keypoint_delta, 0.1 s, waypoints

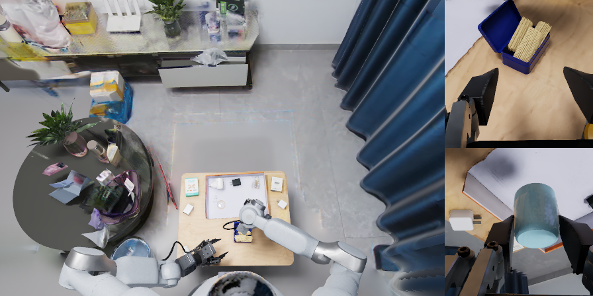R 124 1420 388, 13 90 41, -84 -13 53, 40. L -25 1446 202, 73 53 43, 50 0 -87, 63. Camera 1535, -2 90 43, 100 2 0

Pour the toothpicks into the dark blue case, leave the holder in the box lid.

R495516515480491523546503480 L500500500502500496497500504
